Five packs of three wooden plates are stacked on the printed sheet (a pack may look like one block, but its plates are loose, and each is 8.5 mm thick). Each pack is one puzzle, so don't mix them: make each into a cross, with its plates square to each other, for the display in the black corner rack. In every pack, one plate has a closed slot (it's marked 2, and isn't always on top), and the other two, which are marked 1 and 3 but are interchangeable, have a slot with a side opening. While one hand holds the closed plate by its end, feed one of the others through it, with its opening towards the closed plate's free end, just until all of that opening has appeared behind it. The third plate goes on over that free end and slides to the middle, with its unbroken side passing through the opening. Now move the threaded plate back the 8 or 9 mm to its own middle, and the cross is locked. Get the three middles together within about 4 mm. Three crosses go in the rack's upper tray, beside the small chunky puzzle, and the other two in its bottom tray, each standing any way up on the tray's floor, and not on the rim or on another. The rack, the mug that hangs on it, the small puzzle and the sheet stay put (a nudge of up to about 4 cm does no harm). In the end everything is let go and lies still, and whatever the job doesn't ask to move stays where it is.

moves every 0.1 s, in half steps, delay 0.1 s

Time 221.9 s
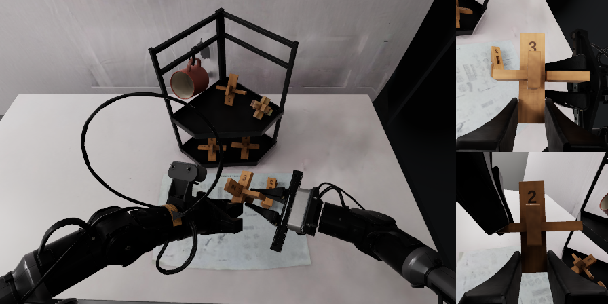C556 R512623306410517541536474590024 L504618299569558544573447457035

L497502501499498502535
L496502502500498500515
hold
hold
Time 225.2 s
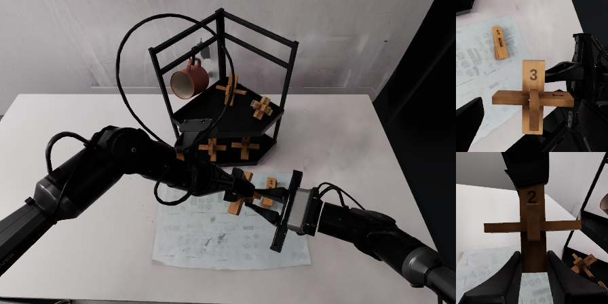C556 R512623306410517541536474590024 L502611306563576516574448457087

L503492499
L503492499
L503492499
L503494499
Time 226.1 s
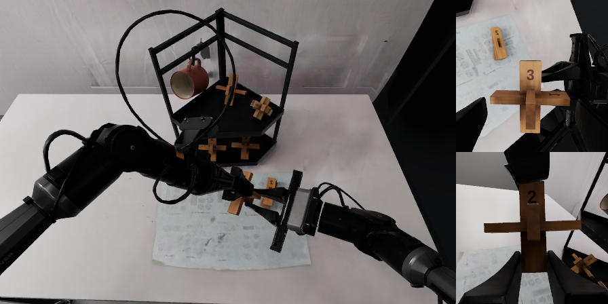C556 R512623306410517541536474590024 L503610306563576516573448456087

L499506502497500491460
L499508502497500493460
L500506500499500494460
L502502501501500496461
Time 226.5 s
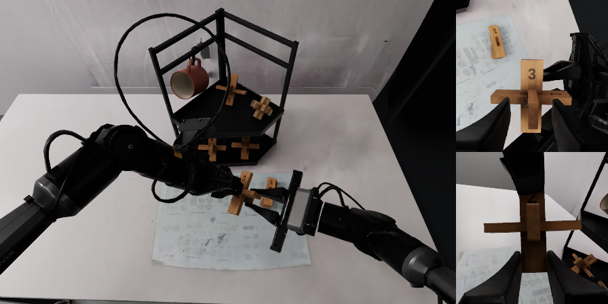C556 R512623306410517541536474590024 L502611306565575515572446457031

L501502503501498496479
L501500503501498498493
L501500503501498498493
L501500503501498498493
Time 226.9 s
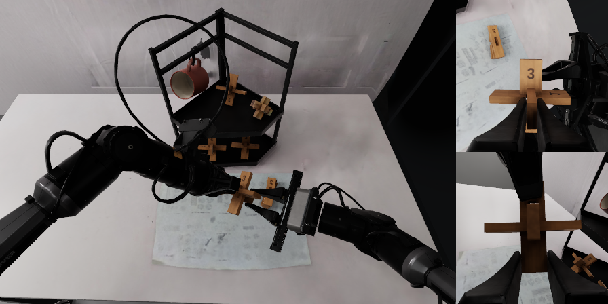C556 R512623306410517541536474590024 L503611306565574515572445456008

hold
hold
hold
hold
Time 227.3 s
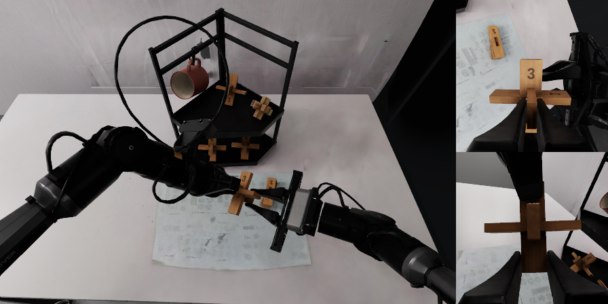C556 R513623306411518541536473590024 L503612306566574515572445456008

R498498499499500502521
R498498499499500502521
R498498499500500500515
L499498497
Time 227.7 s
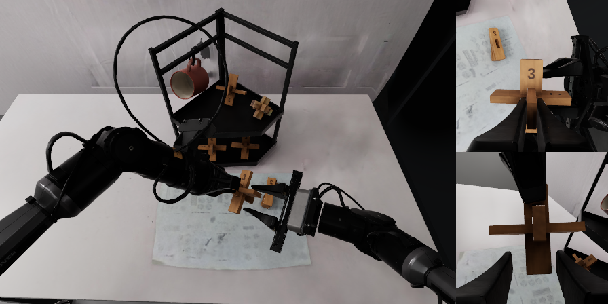C556 R512623306410517540535474590043 L503612307566574516572445457008

L501498496
R502502504 L501498496
R502502504 L501498496
R502502504 L501498496
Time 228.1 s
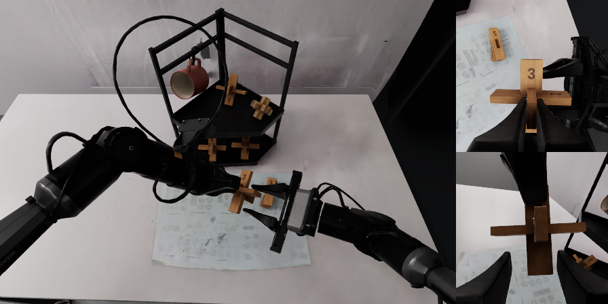C556 R512623306410517540535474590044 L503612307566574516572445457008

L499498497
R510502500
R517504497
R544514489497508498500 L473492518507492507493
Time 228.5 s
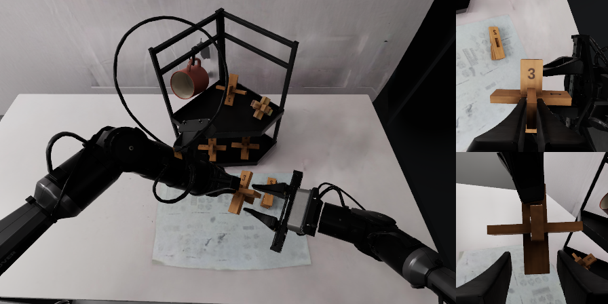C556 R513623307411517542536473589044 L503612306566574515572445457008

R569526482492516494500 L448486537515484517493
R561534489481534492500 L428490582533470530493
R543536501472546491500 L423500617549460539493
R540536520461560493496 L437486639564458537493
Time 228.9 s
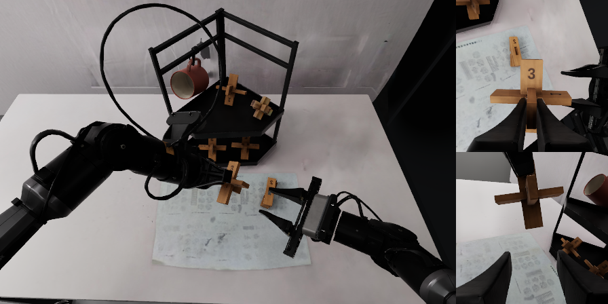C556 R522626305419523554549477584044 L493611316552579533583461461008

R545534534456568496500 L454464646573464531493
R546536535448570501500 L487442635577478522493
R545532534447570502500 L509430621579488516493
R542530524443572502500 L529460598565498508493
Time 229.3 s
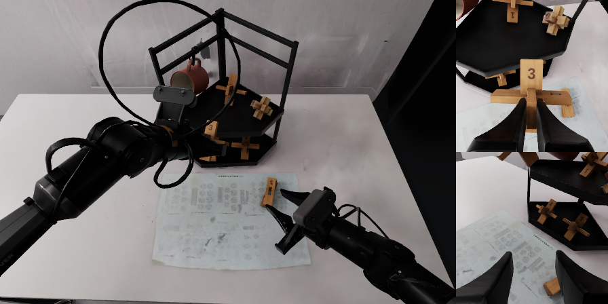C556 R529631309444542571577495563041 L488604337532564570594491466008

R540532516440574499500 L542492580550504505493
R539538507436576497500 L535514548528506502493
R538542502436576494500 L523520523512506504493
R534540500436576490500 L513512509503504502493
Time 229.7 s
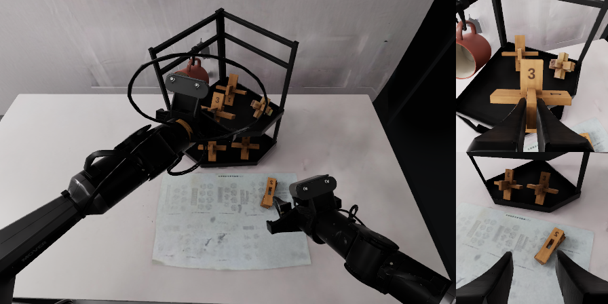C556 R534635311475566571596511524041 L492603347531549582594499465008

R533538498439576487500 L509508504
R525534488439576482500 L509508504
R520534478440574481500 L509508504
R514524480459550486500 L508506503
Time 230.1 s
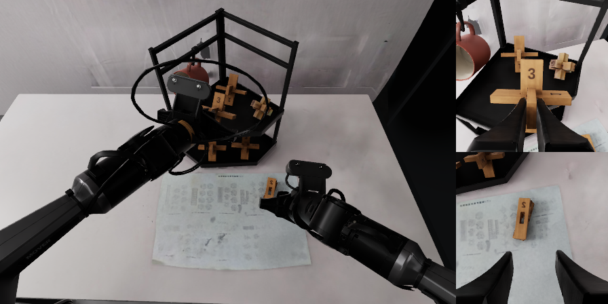C556 R538639310507587548598504478041 L492603347531549582593500464008

R509514487478524490500 L504504501
R506508495492508494500
R504504501
R503504502
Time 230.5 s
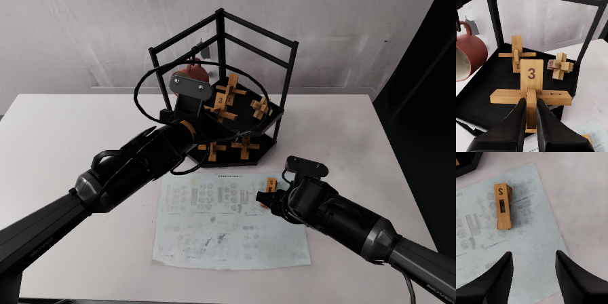C556 R538641308514591539595499468041 L493603347532548581593500464008

R502504504
R502504504
hold
hold
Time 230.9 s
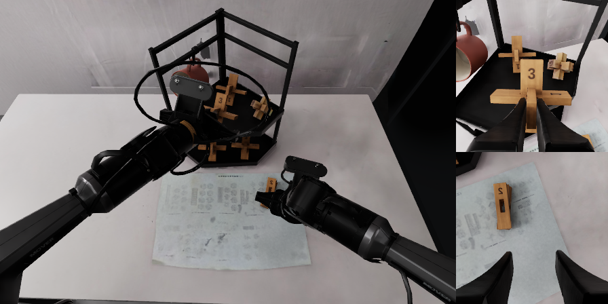C556 R538641308515591539595499468041 L493603347532548581593500463008

hold
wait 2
L512512525502500501493
L525526549503498502493
L525524552
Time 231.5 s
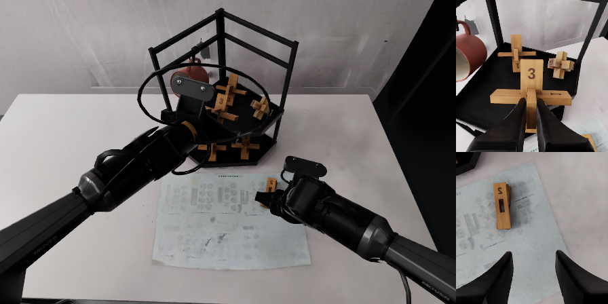C556 R538641308515591538595498468041 L494605349532549581593502463008

L527524555
L529524559504496498493
L523516550502496497493
L517522546
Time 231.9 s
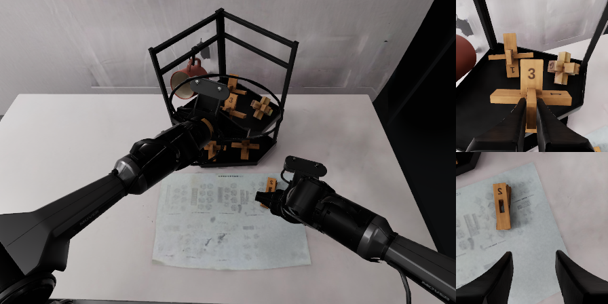C556 R538641308515591539595498468041 L500613358530549582593504463008

L513520541
L511518540502496497493
L509514533502496497493
L505510525502496497493
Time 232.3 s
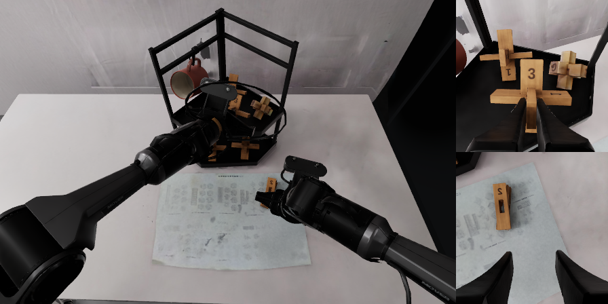C556 R538641308515591539595498468041 L502619363530550582593505463008

L502508518503496495493
L499506516503496495493
L498506513
L498508510
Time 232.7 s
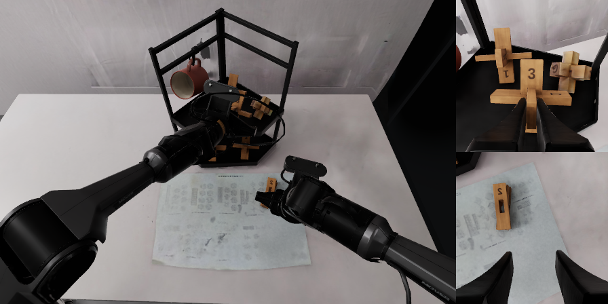C556 R538641308515591539595498468041 L504621365530548583593505464008

L494514508
L493516507
L494514505
L492508504
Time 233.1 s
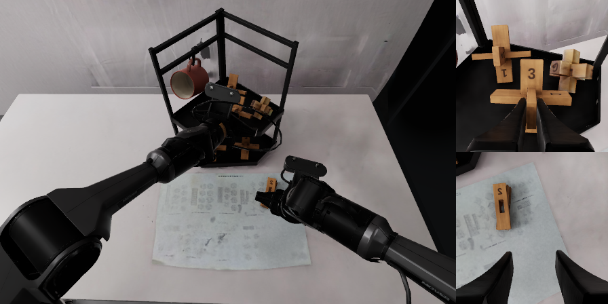C556 R538641308515591539595498468041 L504623366530547583593504464008

L492502504
L492500504
L492500504
L492500504
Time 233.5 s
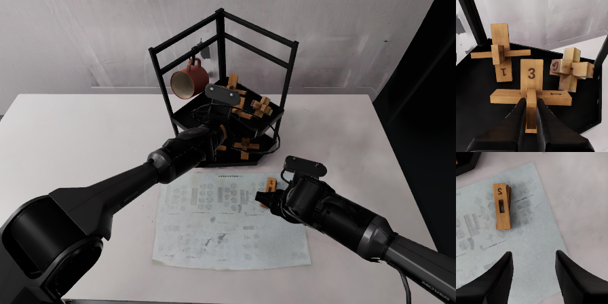C556 R538641308515591539595498468041 L504623366530547583593504464008

L492500504
L493500503
L494500501
hold
hold
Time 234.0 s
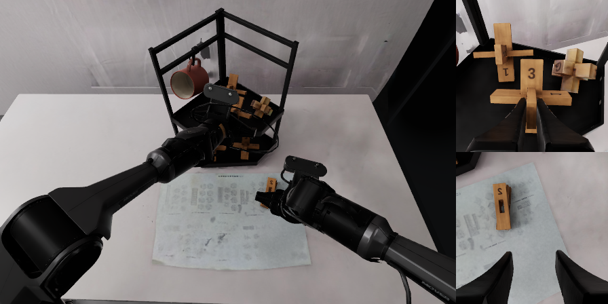C556 R538641308515591539595498468041 L503623366530547583593503465008

hold
R466530552 L497500501499500502527
R432560604 L497500501499500502527
R434598605 L497500501499500502519
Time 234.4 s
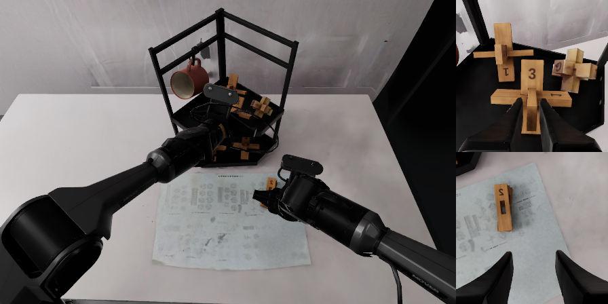C556 R534645314517591537594496467041 L503624366530548583593504465032

R450618582
R476582544 L498490492
R491538520 L495484482
R500510507 L484464453501500498507
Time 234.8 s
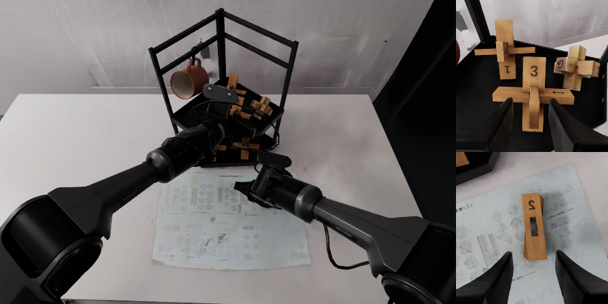C556 R527660324516591538595497469041 L503624366529548583594504465034

R504504501 L475444427503500499507
R506504499 L464428404
R506504499 L461420392501500498500
R506504499 L460444424479480495500
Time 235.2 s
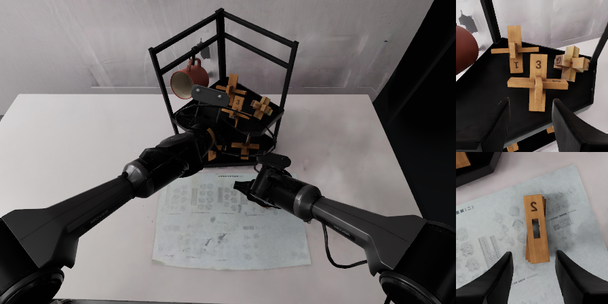C556 R527660325516591538595497468041 L497615355528547584594504466040

L465470459457462495500
L496510468434460493500
L523536460420468493500
L531540466442486496500
